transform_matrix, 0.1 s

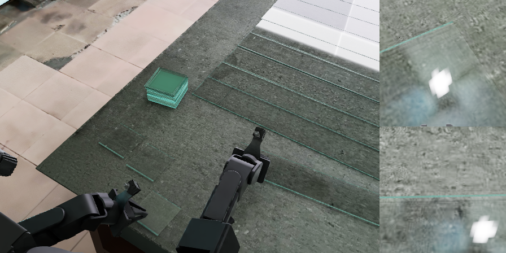R 673 -206 44, 80 7 -60, 8 -100 0, 9. L 359 -41 41, 67 -40 -62, -52 -85 -1, 9. Camera -83 -476 1055, 56 36 -75, 55 -84 0
right matrix: 0.600 0.084 0.795 0.673 0.052 -0.996 0.066 -0.206 0.798 0.002 -0.603 0.044; gripper: 0.009
left matrix: 0.527 -0.520 0.672 0.359 -0.328 -0.854 -0.404 -0.041 0.784 -0.008 -0.620 0.041; gripper: 0.009

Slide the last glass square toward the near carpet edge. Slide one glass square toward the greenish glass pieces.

right matrix: 0.601 0.077 0.795 0.683 0.054 -0.997 0.056 -0.206 0.797 0.009 -0.603 0.039
left matrix: 0.528 -0.521 0.671 0.369 -0.331 -0.854 -0.402 -0.047 0.782 -0.009 -0.623 0.038
